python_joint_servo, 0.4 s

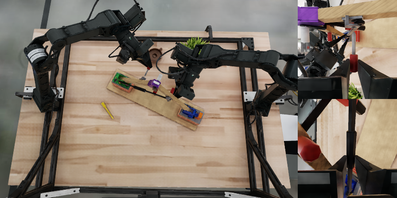R joints -23 103 67 -41 -48 -6, 26 -93 120, -61 44 -66, 73 -1 -69, 13. L joints 36 117 96 -49 60 149, 138 18 186, -59 -64 -48, 22 45 -87, 11. Camera -170 12 913, 23 1 -97, 2 -100 0
right.servo_j([-0.409, 1.795, 1.177, -0.724, -0.830, -0.112])
right.gripper.move(0.013)
left.servo_j([0.626, 2.048, 1.676, -0.849, 1.041, 2.592])
left.gripper.move(0.011)

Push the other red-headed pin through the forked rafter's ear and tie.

right.servo_j([-0.407, 1.763, 1.145, -0.685, -0.827, -0.111])
right.gripper.move(0.000)
left.gripper.move(0.000)
